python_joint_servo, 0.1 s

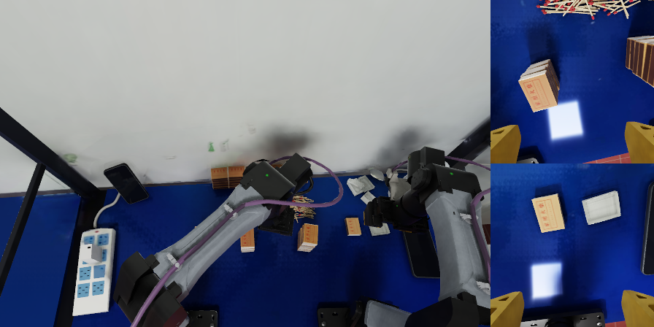R joints -18 81 69 -78 0 -7, 217 -297 154, 0 0 -100, -18 -98 0, 65. L joints -46 97 89 -79 0 -33, 219 2 174, 4 -4 -100, -23 -97 3, 68. Camera 23 53 846, 47 0 -88, -2 -100 -1
right.servo_j([-0.310, 1.410, 1.197, -1.362, -0.005, -0.131])
right.gripper.move(0.065)
left.servo_j([-0.801, 1.685, 1.552, -1.376, 0.002, -0.574])
left.gripper.move(0.068)

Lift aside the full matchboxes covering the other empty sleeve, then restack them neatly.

right.servo_j([-0.311, 1.397, 1.187, -1.371, -0.002, -0.140])
right.gripper.move(0.066)
left.servo_j([-0.859, 1.784, 1.672, -1.439, 0.012, -0.672])
